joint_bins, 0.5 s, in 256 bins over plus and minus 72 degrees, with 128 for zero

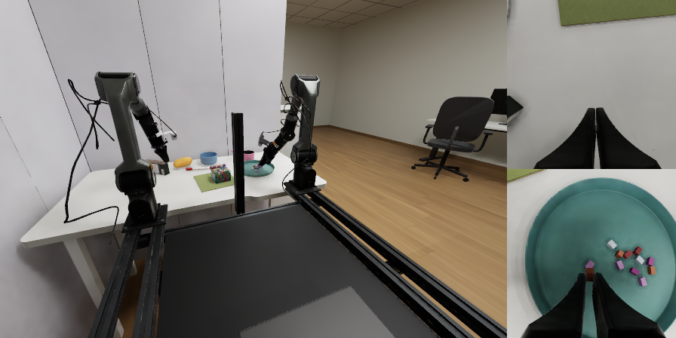R joints -8 93 -23 -87 -28 19, 276 -237 65, 43 42 -80, 86 -47 21, 6. L joints 0 102 -66 -16 61 93, 315 238 135, -1 -26 -97, -100 -5 3, 0. Camera -613 165 442, 85 -34 -39, -37 -93 0

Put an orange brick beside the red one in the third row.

168 117 125 138 158 129 8 128 128 128 128 128 128 0
